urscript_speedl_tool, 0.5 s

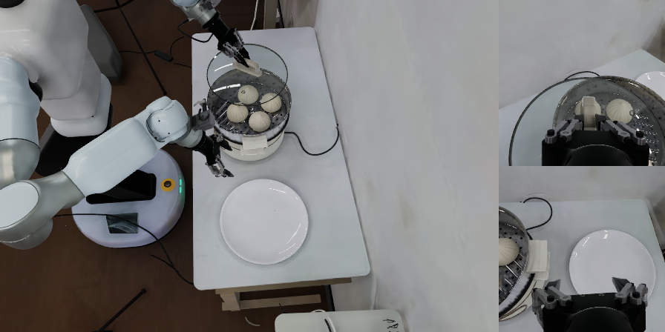R -55 919 473, 50 87 4, 8 0 -100, 90. L -6 874 831, 64 70 -33, -46 0 -89, 20. Camera 1184, 0 89 45, 100 0 0

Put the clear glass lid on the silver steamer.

speedl(in_tool([0.000, 0.000, 0.000, 0.00, 0.00, 0.00]), a=5) # right
rq_move(0) # right
speedl(in_tool([0.045, 0.120, 0.063, 0.00, 0.00, -0.01]), a=5) # left
rq_move(255) # left
